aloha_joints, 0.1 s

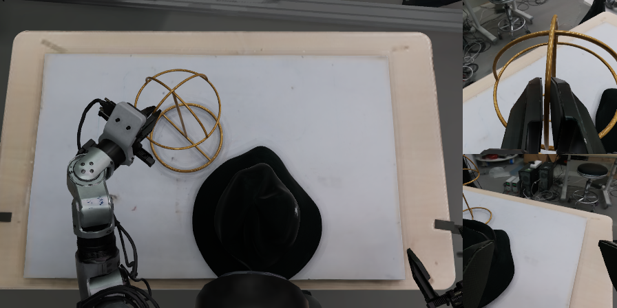R joints 18 -20 -64 -36 33 37 70, 180 -277 304, 88 40 -27, 41 -91 -3, 82. L joints -38 32 14 -5 -1 47 -52, 387 180 253, 77 -49 -41, -57 -82 -9, 6. Camera 105 33 1074, 25 1 -97, 5 -100 0
[-0.658, 0.563, 0.241, -0.093, -0.016, 0.816, -0.899, 0.07, 0.316, -0.357, -1.109, -0.632, 0.582, 0.648, 1.224, 1.00]

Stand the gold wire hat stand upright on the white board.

[-0.669, 0.571, 0.252, -0.099, -0.020, 0.810, -0.903, 0.00, 0.316, -0.357, -1.109, -0.632, 0.582, 0.648, 1.224, 1.00]
